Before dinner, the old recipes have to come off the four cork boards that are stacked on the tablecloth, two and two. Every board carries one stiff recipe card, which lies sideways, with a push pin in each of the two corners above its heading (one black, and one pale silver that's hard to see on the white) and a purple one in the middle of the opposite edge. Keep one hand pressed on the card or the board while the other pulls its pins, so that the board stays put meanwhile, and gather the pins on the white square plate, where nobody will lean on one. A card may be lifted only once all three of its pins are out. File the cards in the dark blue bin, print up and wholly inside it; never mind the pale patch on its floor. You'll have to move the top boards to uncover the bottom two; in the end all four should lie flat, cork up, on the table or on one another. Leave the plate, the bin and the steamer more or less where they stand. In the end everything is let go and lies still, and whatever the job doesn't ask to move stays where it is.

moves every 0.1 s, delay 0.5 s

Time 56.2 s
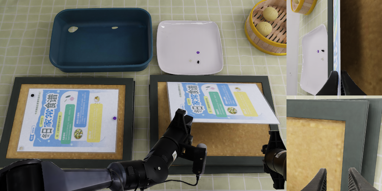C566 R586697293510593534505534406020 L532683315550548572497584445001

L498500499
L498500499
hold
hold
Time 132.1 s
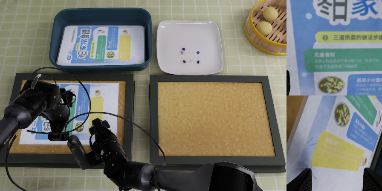C566 R466703314464566566467425557050 L441702319500600505501495600093

R507500492
R513499485
R513499485
R513497484 L500500496
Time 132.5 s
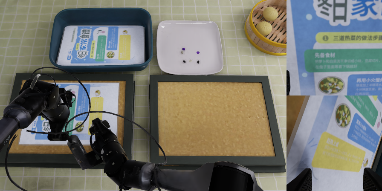C566 R466703314464567565467425558050 L441701319500600505501495600093

R513496485502500501500 L500500492
R514496487 L501501489
R513495489 L500503488
R510495493 L501504491
R507495497 L502507493
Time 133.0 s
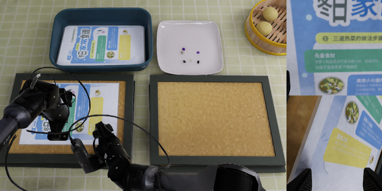C566 R468704310464568564467426559050 L440701319500600506501494600093

R505495499 L502509495
R504496500 L502511495
R504496500 L502512497
R504496500 L503511497
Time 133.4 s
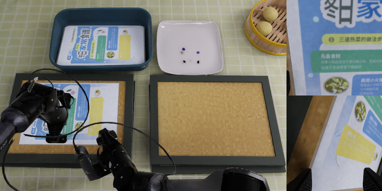C566 R471704306463567564467426558050 L440701316500600506501494600093

R504497500 L503509498
R502498500 L503507498
L502506498
L502506498
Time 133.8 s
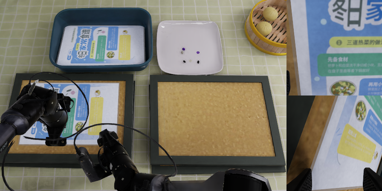C566 R472703306463567565467426558050 L439703315500600505501495600093

L502506498
L502505499
L501503499
hold
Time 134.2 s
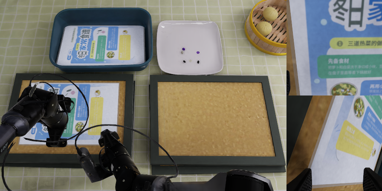C566 R472703305464566566467425557050 L440703315500600506501494600093

hold
hold
L500503500
L500506499
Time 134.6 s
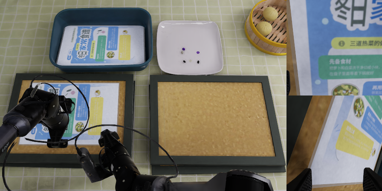C566 R472703305464566566467425557050 L440705314500600505501495600093

L500508499
L500509499
L500507500
L500507501
L500508501
L500508501
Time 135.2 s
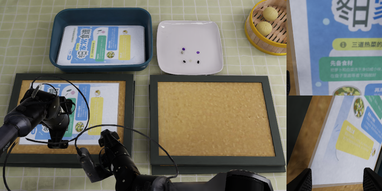C566 R472703305464566566467425557050 L440706314500600505501495600093

L500505500
L500503500
L500503500
L500503500
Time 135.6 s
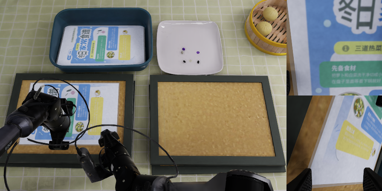C566 R472703305464566566467425557050 L440709314500600505501495600093

L500503500
L500503500
L500503500
L500503500
L500503503
L500502505
L500502508
L500502510
L500501512
L500501514
L500501515503500499500
L500501514503500499500
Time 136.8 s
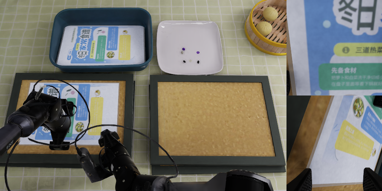C566 R472703305464566566467425557050 L440709314499600504501496600093

L499501514503500499500
L499501515
L499501515503500499500
L500501515
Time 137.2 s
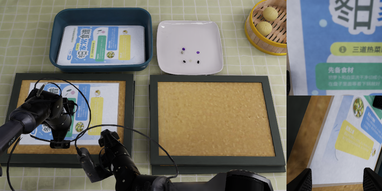C566 R472703305464566566467425557050 L440710315499600503501497600093

L500500511503499499500
L500499508503499499500
L499499507503499499500
L499498508503500499500
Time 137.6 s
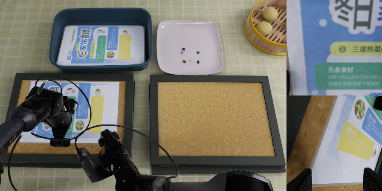C566 R472703305464566566467425557050 L440710317499600503502497600093

L500497508
L500496509
L499495509503499499500
L499494510503499499500
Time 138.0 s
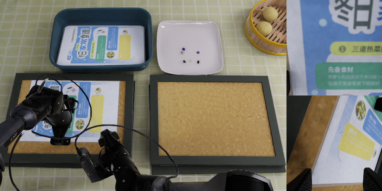C566 R472703305464566566467425557050 L440709317499600503502497600093

L499490511
L499486511
R498500506 L499482512
R495500511 L499480512
R491500518 L499480511
R488502521 L499482510
R489505519 L499484508
R491506514 L500486507
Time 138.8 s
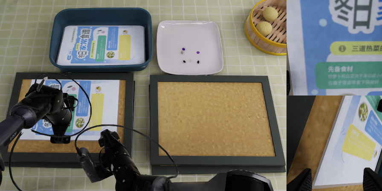C566 R472703305464566566467425557050 L440708319499600504501496600093

R492506511 L500487507
R493506510 L499488507
R493505510 L499488506
R494504510 L499489506
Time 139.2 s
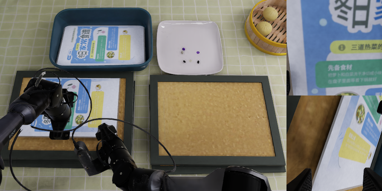C566 R470701311464565567467424556050 L440705320499600503501497600093

R494504510 L499489506
R494503511 L499489505
R495503509 L499490505
R497503507 L500492504
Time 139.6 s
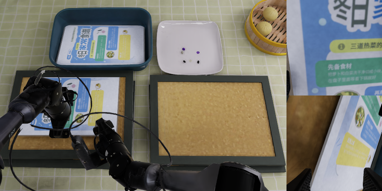C566 R468702314463565566467424556050 L440704321499600504501496600093

R498504504 L500495503
R498504502 L500497501
R498505501
R498505501
